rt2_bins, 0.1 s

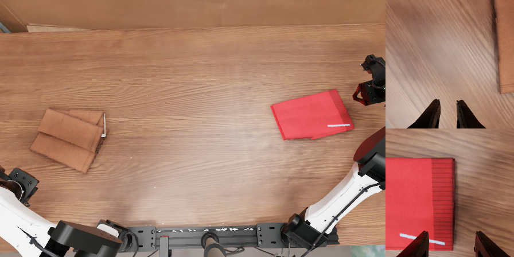R 405 -501 117, 25 7 -97, 24 -97 -1, 36. L 133 482 152, 18 19 -97, 84 -55 5, 16. Camera 35 36 906, 33 0 -94, -2 -100 0

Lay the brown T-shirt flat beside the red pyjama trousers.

0 128 128 128 128 128 128 153 141 120 123 132 118 106 175
